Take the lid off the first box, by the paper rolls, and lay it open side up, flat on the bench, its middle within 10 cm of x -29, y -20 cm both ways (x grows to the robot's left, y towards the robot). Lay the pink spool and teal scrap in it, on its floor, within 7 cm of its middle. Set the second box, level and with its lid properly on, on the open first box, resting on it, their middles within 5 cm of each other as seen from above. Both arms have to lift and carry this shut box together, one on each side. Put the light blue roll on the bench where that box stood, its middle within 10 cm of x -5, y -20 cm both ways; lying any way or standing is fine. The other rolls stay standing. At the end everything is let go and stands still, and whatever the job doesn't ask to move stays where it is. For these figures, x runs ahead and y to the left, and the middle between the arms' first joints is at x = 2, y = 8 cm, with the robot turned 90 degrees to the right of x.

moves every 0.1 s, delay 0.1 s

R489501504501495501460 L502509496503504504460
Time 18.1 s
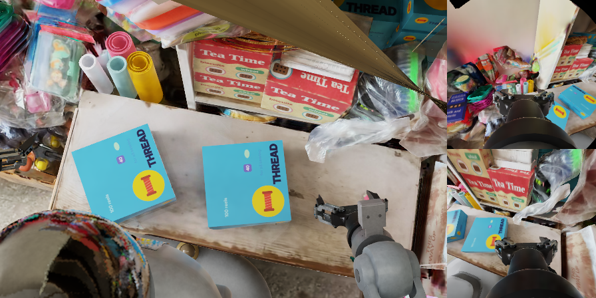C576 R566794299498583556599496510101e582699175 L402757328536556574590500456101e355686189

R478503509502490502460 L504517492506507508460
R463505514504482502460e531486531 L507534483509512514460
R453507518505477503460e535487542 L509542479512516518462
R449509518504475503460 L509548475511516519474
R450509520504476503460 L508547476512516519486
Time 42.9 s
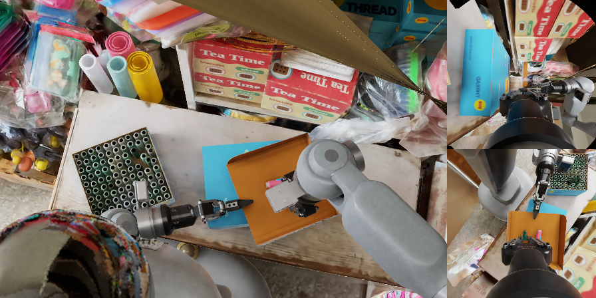C576 R535798292490599496457499590019e600703229 L518801293598500521500400500002e387749231

R500500500500500500514
hold
hold
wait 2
R500497499
R500493498501501499500
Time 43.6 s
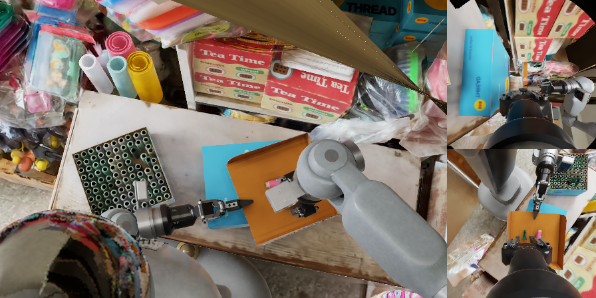C576 R535798292490599496457499590034e601701228 L518801293598500521500400500002e387749231

R503479491502503496500
R505466484502505494500
R507476472503505495500e511466485
R510491463503505495500e511462478
R508510468500503496500
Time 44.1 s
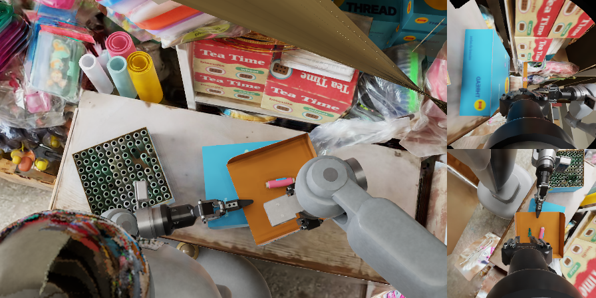C576 R540789282499600501466499594034e604694224 L518801293598500521500400500002e387749231

R500522485
R499523495
R500519497
R499510498
R499504498
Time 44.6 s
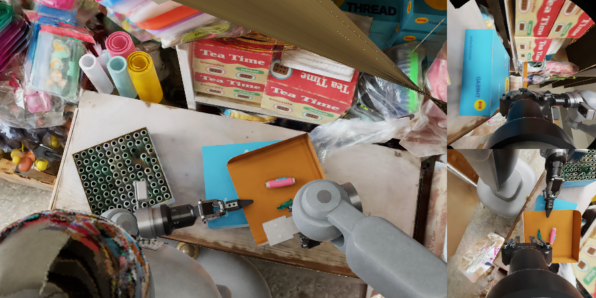C576 R540797278500600501467499594034e604692221 L518801293598500521500400500002e387749231

hold
hold
R500501499500500500466
R500501499500500500466
R500501499500500500477
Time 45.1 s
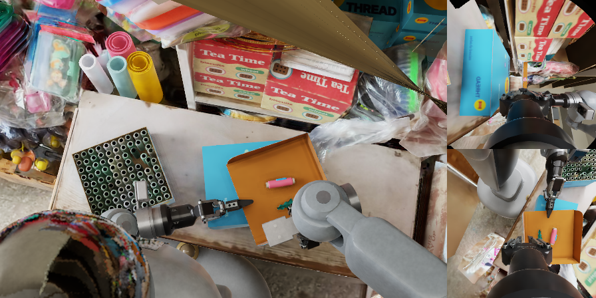C576 R540797278500600501467499594013e604692221 L518801293598500521500400500002e387749231

hold
hold
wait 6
L500500500500500500522
L500500500500500500522
L500500500500500500518
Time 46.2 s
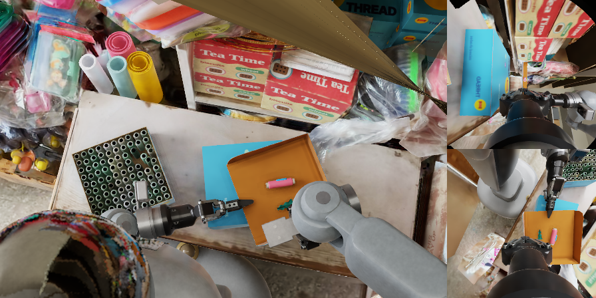C576 R540797278500600501467499594002e604692221 L518801293598500521500400500018e387749231

L500500500500500500505
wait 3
L497500499
L494500499
R506500498500502500499 L479500496
R512500494500504500499 L466501494501501501500
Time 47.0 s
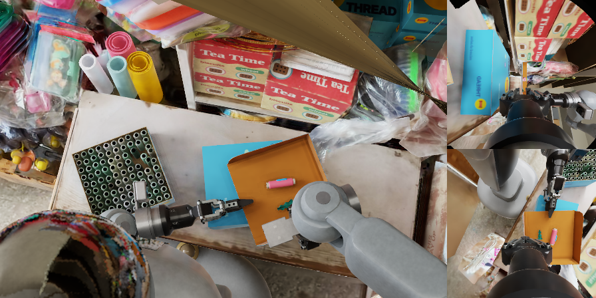C576 R540797278500600501467499594002e604691221 L516801293598499521499400500023e386748232

R521501489500508500499 L469504497507504505500e471488509
R526502487500510500499 L479503501513506507500
R529503486499510499499 L488501504516509509500
R528504486499510499499 L491504504517510511500
R528506486500510500499 L492503507519510511500
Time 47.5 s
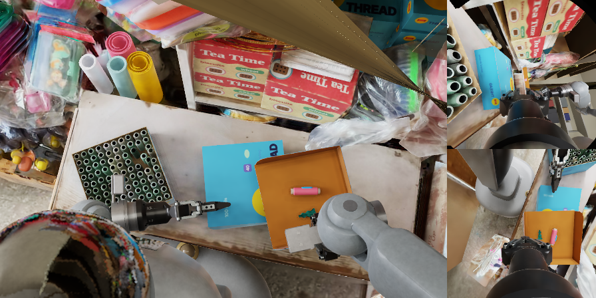C576 R551798272500600500482500598002e606679215 L504803293599508512510402481023e375743237

R529507486500510500499 L492503506519509511500
R528510485499509499499 L492504505518509511500
R527512485499509499499 L492503505518510511500
R526513486499509500499 L491504506518510511500
R527513486499510500499 L491503507518510510500
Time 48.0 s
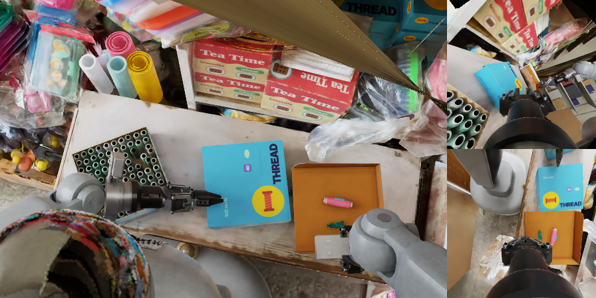C576 R566803266500600501501499600002e606669212 L499806297596528500523420444023e367739247

R521518489500508500499 L492504506518510510500
R516523491500505499499 L492504506519509511500
R506528494 L492503505519509511500
R501532496 L492502505518510511500
R500533498 L492503506518510511500
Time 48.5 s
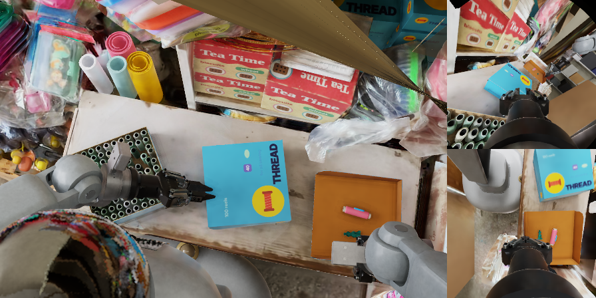C576 R572813263501600501509499600002e606671212 L495808300589545496525445420023e363735255

R501532498 L492503506518510511500
R500526499 L492504504518510511500
R500522498 L492503506518510510500
R500517499 L492503505518510510500
R500514498e497515496 L491503506518509511500
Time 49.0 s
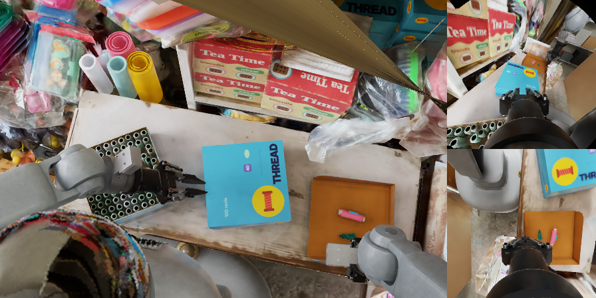C576 R573827263501600501509499600002e605683214 L491810305576565500515483403023e360731262

R499509499e497511496 L494502503514507509500
R499507499 L496501502510506506500
R499503500 L497501501505503503500
R499502500 L498500501
R499502500
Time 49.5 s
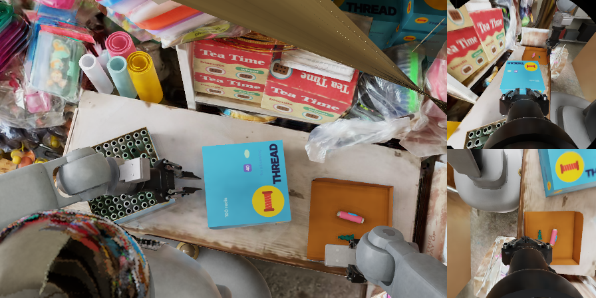C576 R573829263501600501509499600002e604686213 L489811306570571505508499400023e359730265

R499502500
R499502500
R499502500
R499502500
R499502500
R499502500500500501525 L500501500500500500540
R499502500500500501525 L500501500500500500540
R499502500500500500519 L500500500500500500536
R498501500500500500505 L500500500500500500517
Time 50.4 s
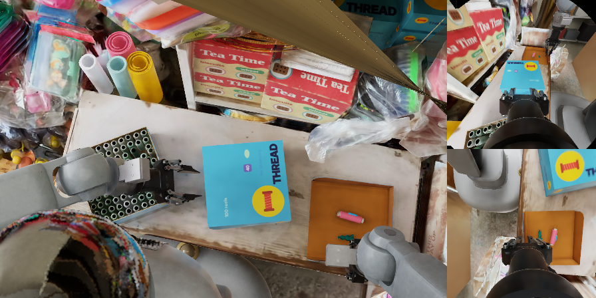C576 R573830263500600501509499600023e604686213 L489811306570571505508499400057e359729265

L500500500500500500507
hold
hold
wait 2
R500497499500499501500
R500494500501499502500
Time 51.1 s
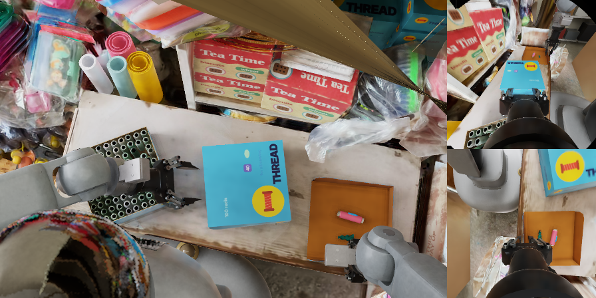C576 R572830263500600501509499600025e605684213 L489811306570571505508499400069e359729265

R499477503504497507500
R496463506507494512500
R489471525510493513500
R476486540510492515500
R470493551511492516500
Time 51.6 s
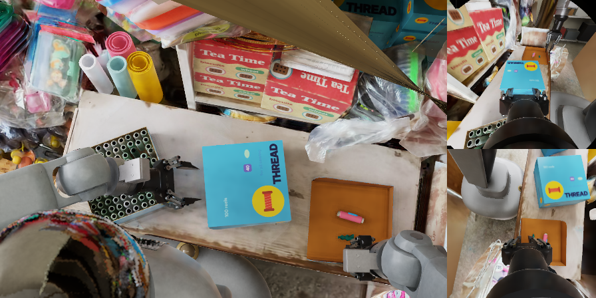C576 R567819268481598510501490599025e606674212 L489811306570571505508499400069e359729265

R475494554511493515500 L500501500
R474494553511493515500
R475494553511493515500 Le498497505
R475494553511493515500 Le498496506
R475495554511493515500
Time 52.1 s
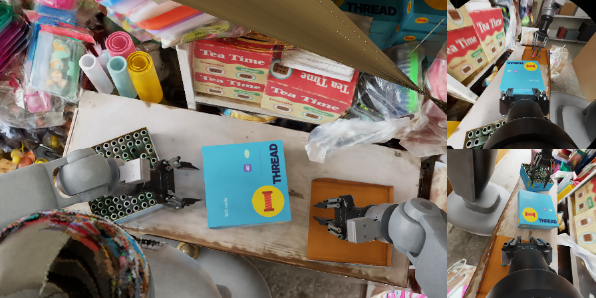C576 R549815296448582524492468594025e604690215 L489811306570571505508499400069e359729266

R482496544509494512500e488540511
R488497534507496508500e489532509
R497499518503499503500
R500500506
R503499503
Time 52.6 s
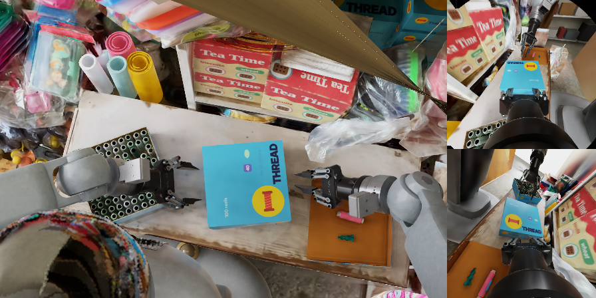C576 R542813308436572527491458590025e600703219 L489811306570571505508499400069e359729267

R502499502
R502499502
R501499502
hold
hold
hold
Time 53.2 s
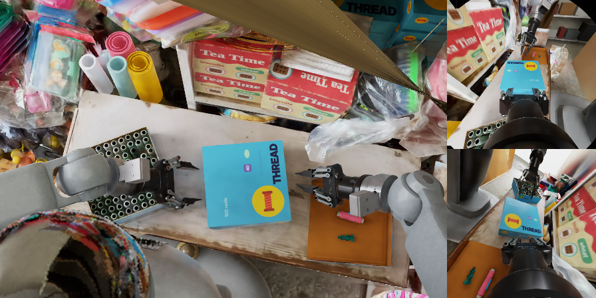C576 R543813309436572527491458590025e600704220 L489811306570571505508499400069e359729267

hold
R498512500500500500480 L500512501
R495525500500500500480 L501525501
R491531499500500501487 L502534500
R492529498 L504533500
R496519498 L502523500
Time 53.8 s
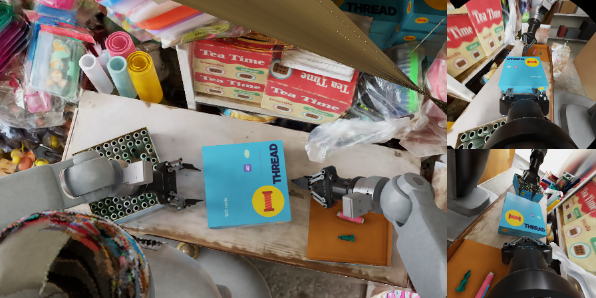C576 R541823309436572528491458590001e596710222 L490822306570571505508500400069e362732267

R494515499 L504518500
R493515499 L506516501
R491513498 L507514499
R491506498 L507507501
R489501498 L510500501
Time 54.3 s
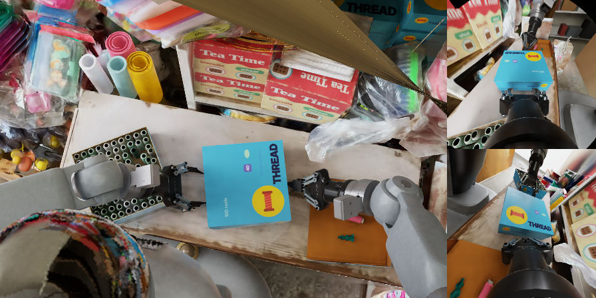C576 R538829309437572528491458590001e594715223 L492829306570571505508499400069e367736267

R488500497 L511497501
R490500496 L509497500
R489499496 L510496500
R487499496 L511496500
R485499496 L513495500
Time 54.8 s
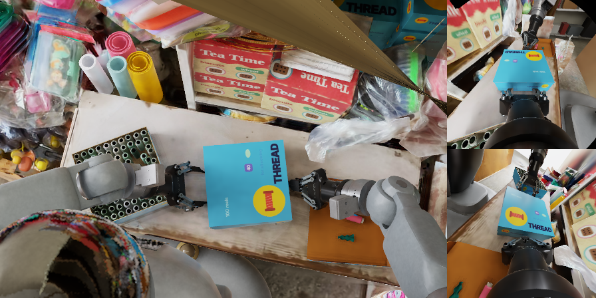C576 R537829310438573528492458590001e594715223 L493829307569572505508499400070e368737267

R483499495 L514494500
R481498495500499502505 L515493499
R480498494500499503505 L515493499
R480498494500498504500 L515492499501501497500
R480498494499498504500 L514492499501501497500
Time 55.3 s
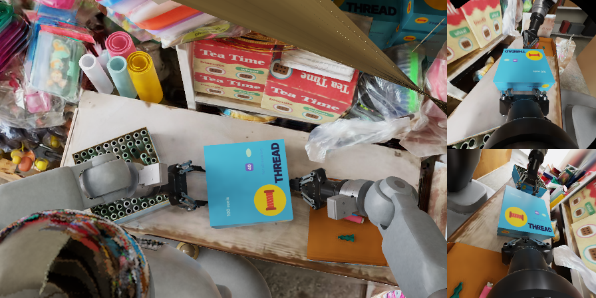C576 R538829310440574530492458590001e594715222 L494830307568573505508499400070e369737268

R480498494499497504500 L514492499500501497500
R480498494500497504500 L514492498500501497500
R479498494500498504500 L514491498500501497500
R479498494500498504500 L513491498501500497500
R479498494500498504500 L513491498501500497500
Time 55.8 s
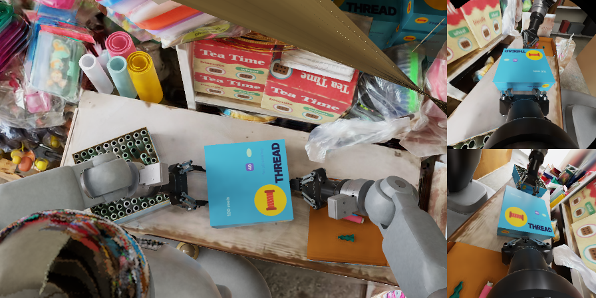C576 R538829310440574529492458590001e594715222 L494830307568573505508499400071e369738268

R479498494500498504500 L513491498500501497500
R479498493500498504500 L513491498500501497500
R474497493500497504500 L519488499500501497500
R469496492500497503500 L524486499500501497500
R467491493499497504500 L521480499501501496500
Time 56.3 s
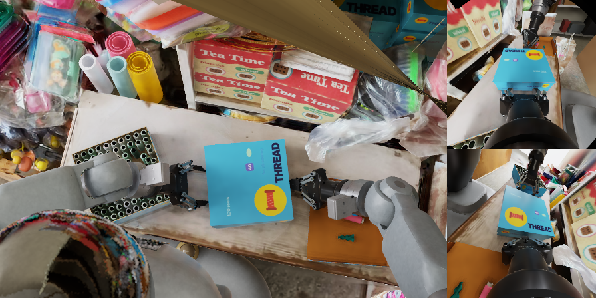C576 R538829310440575530492458590001e594714222 L494831308567574505508499400071e369737268

R464485492499497505500 L517474498501501495500
R455477492500496506500 L508465499501501494500
R449472494501497506500 L502458500501501493500
R449464494501497506500 L502450501501501493500
R453457493500496506500 L506443500501501493500
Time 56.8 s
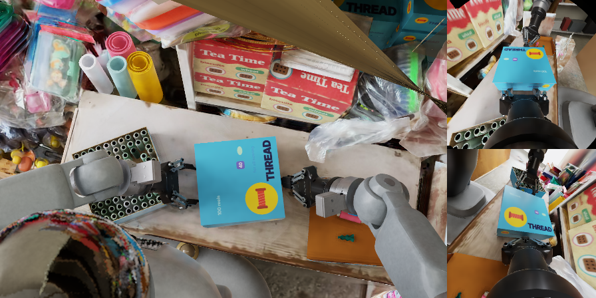C576 R531823311442576530493459591001e596711221 L488825307565576505509499400071e364733268

R456452494500496506500 L509438500501501493500
R455451494501496506500 L509437500502502493500
R461467493501496506500 L515453500502502493500
R467483491500496507500 L521470499502502493500
R471491490500496507500 L523478498501502493500
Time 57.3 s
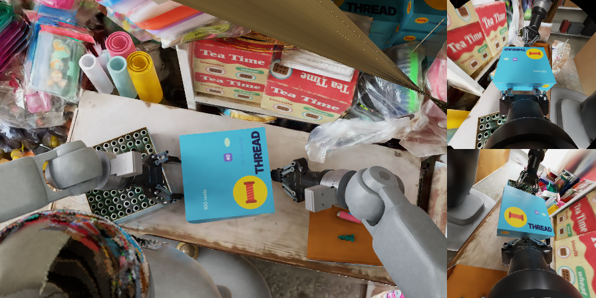C576 R525808312442576530492458591001e599704219 L481810308565576505509499400071e356725268

R471491491500496507500 L523478498501502493500
R471491490500496506500 L523478498501502493500
R471492491500496506500 L523478498501502493500
R471492491500496506500 L523478498501501493500
R471492491500496506500 L523478498501501493500
R459492491500496507500 L511478499501502493500
R447492492500496507500 L499478499501502494500
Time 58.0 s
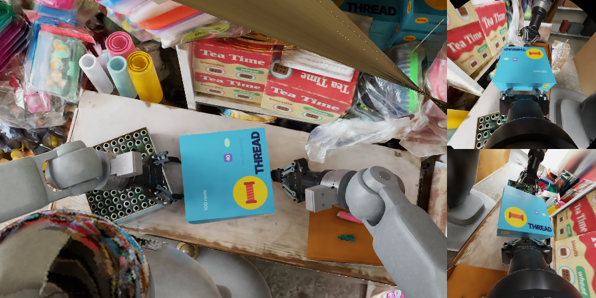C576 R525808311442576530492458591001e599705219 L481810308565576505509499400071e355724267

R436491493500494507500 L489479499501499494500
R434491495500491507500 L488479498502497493500
R441490495500492507500 L495479499502497493500
R442490495500492506500 L495479499502497494500
R439491494500491506500 L492478499502497493500
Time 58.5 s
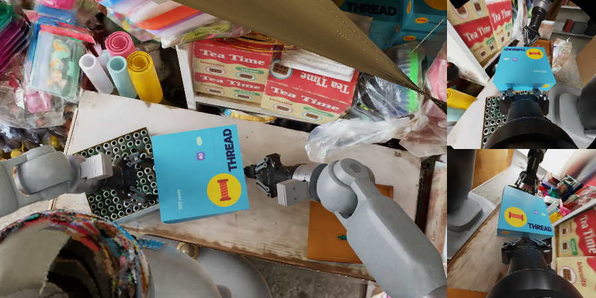C576 R509808313440575527488458590001e595713223 L466810308564576509514499401071e346714263

R439490494500491507500 L493479500502497493500
R440490494499491506500 L494479500501497493500
R439492494499491505500 L493478500502496493500
R441491493500492506500 L495479502502497493500
R443491492499492506500 L496479501502497493500
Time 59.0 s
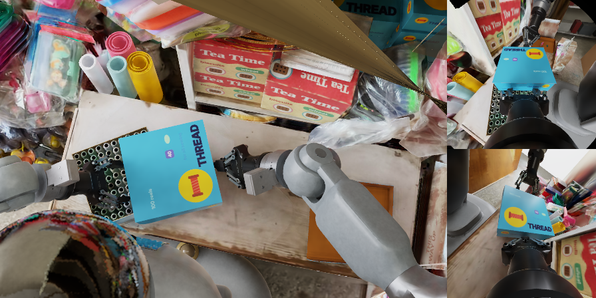C576 R492808316438575521480458589001e588723231 L449809307563577514523499403071e339700259

R441492492499491506500 L493479503503496493500
R441491492499491506500e476523516 L494481502502497494500
R443492491499491505500e475522516 L495480503502497493500
R441490493499492505500 L492480505503496492500
R442489491499492506500 L493482505503497493500e496481497
